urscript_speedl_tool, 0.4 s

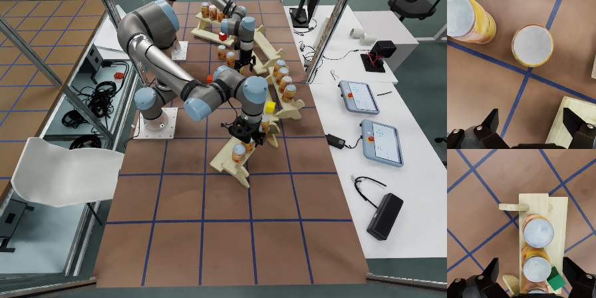R 99 730 454, 1 100 1, -81 0 59, 88. L 135 897 1101, 1 99 -11, 92 3 39, 88. Camera 1005, -1 87 49, 100 1 0

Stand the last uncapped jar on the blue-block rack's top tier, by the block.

speedl(in_tool([0.000, 0.000, 0.000, 0.00, 0.00, 0.00]), a=5) # right
rq_move(0) # right
speedl(in_tool([0.080, 0.002, 0.006, -0.03, 0.09, -0.07]), a=5) # left
rq_move(0) # left
